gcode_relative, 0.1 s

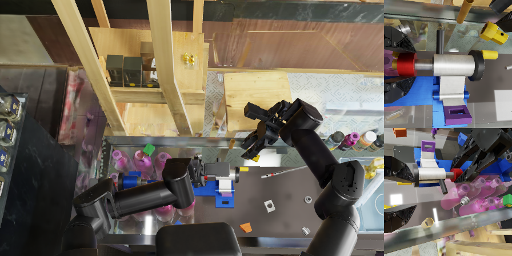R 479 -201 105, -28 47 -84, 93 -8 -36, 41. L 405 -49 41, 18 -25 -95, -98 -2 -18, 43. Camera 52 12 1342, 39 -1 -92, 2 -100 2

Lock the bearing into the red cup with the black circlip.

T1 G91 G1 X0.0 Y0.0 Z0.0 A0.0 B0.0 C0.0 S41.8
T2 G91 G1 X-0.1 Y0.8 Z-0.5 A0.2 B0.0 C0.1 S0.0
